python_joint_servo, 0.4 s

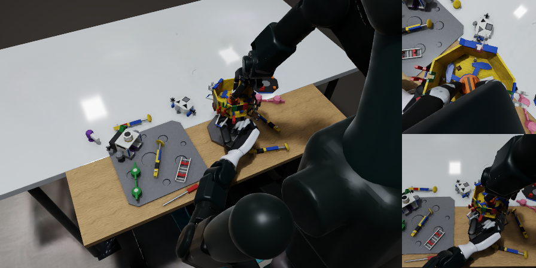R joints -129 -5 147 -1 134 26 -27, 473 -39 181, 32 29 -90, 71 -71 2, 20, tips -32 61 213, -22 98 207, -28 67 143, -46 80 131, -69 89 130. L joints -23 10 -41 19 -157 21 12, 463 -43 102, 93 -32 17, -29 -94 -19, 53, tips 4 55 219, -1 126 214, 16 73 153, 34 84 140, 58 94 142. Camera -140 383 901, 56 -28 -78, -45 -89 0
right.servo_j([-2.243, -0.088, 2.567, -0.025, 2.346, 0.449, -0.478])
right.gripper.move(0.020)
right.move_thumb(-0.032, 0.061, 0.213)
right.move_index(-0.022, 0.098, 0.207)
right.move_middle(-0.028, 0.067, 0.143)
right.move_ring(-0.046, 0.080, 0.131)
right.move_little(-0.069, 0.089, 0.130)
left.servo_j([-0.399, 0.177, -0.714, 0.327, -2.738, 0.365, 0.213])
left.gripper.move(0.053)
left.move_thumb(0.004, 0.055, 0.219)
left.move_index(-0.001, 0.126, 0.214)
left.move_middle(0.016, 0.073, 0.153)
left.move_ring(0.034, 0.084, 0.140)
left.move_little(0.058, 0.094, 0.142)

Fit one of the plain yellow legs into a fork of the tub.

right.servo_j([-2.349, -0.098, 2.609, -0.044, 2.356, 0.452, -0.374])
right.gripper.move(0.028)
right.move_thumb(-0.032, 0.062, 0.213)
left.servo_j([-0.296, 0.199, -0.736, 0.167, -2.697, 0.274, 0.226])
left.gripper.move(0.060)
left.move_index(-0.001, 0.125, 0.214)
